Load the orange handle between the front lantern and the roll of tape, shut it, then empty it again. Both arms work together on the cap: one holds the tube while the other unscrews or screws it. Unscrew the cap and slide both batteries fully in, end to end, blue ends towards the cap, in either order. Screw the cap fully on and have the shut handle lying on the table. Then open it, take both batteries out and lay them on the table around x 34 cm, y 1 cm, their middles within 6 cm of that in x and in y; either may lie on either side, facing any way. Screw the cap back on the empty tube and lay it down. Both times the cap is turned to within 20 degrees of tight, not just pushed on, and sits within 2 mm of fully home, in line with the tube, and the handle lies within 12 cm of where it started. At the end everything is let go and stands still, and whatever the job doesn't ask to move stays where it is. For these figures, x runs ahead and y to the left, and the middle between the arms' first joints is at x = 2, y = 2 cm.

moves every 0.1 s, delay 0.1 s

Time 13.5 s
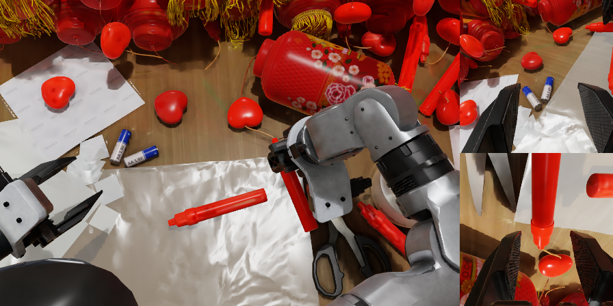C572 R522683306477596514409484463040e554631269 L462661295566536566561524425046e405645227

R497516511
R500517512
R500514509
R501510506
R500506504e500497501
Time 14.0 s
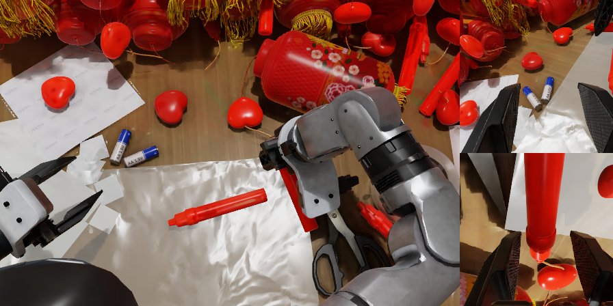C572 R519689309476596514409483463040e551635271 L462661295566536566561524425046e405645227

R500505502e500496501
R500505500500500500460
R500505499500500500460
R499504497499499500475
R500504497499499500476
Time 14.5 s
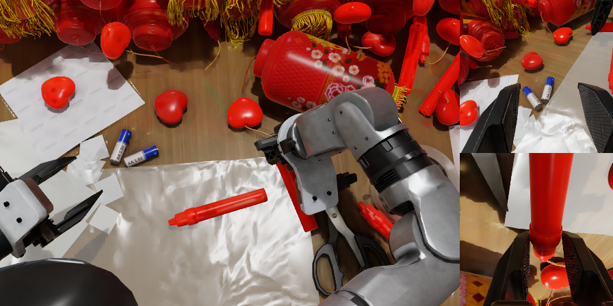C572 R519689311476596517408484464024e551634271 L462661295566536566561524425046e405645227

R500504497498500500476
R498494498498504501490
R497485499498509502490
R494484500499514504490
R492486504501518506490
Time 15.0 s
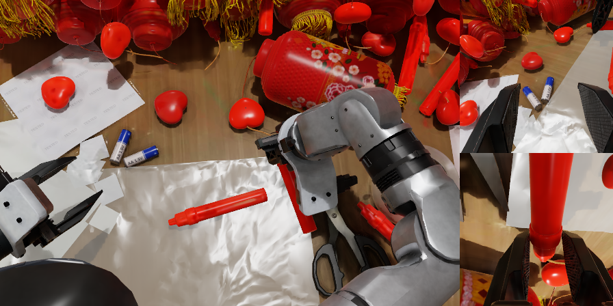C572 R520688311478596517406484470024e552634271 L462661295566536566561524425046e405645227

R490490504500520508490
R490491505500521508490
R491492506501522508490
R491492506501522507490
R491492507501522507490
